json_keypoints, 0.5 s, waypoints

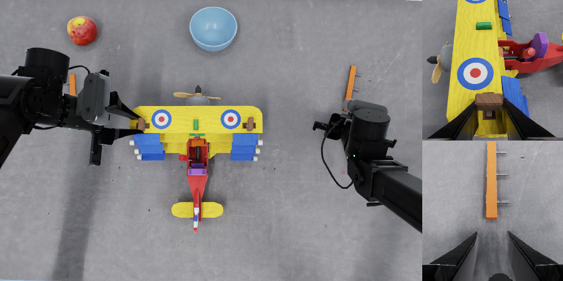R 452 -329 25, 71 -19 -67, -26 -96 0, 29. L 384 136 159, 9 -75 -65, -98 3 -18, 23. Camera 145 -8 766, 32 0 -95, 1 -100 0
{"right": {"points": [366.7, -305.9, 105.8, 458.8, -305.7, 25.1, 445.9, -352.9, 25.0]}, "left": {"points": [373.4, 226.8, 237.7, 363.4, 137.2, 155.7, 405.4, 135.8, 163.2]}}

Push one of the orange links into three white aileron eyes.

{"right": {"points": [371.3, -307.1, 111.7, 466.8, -305.9, 35.2, 454.3, -352.7, 34.1]}, "left": {"points": [373.3, 226.9, 237.6, 368.9, 137.0, 156.7, 399.9, 136.0, 162.3]}}
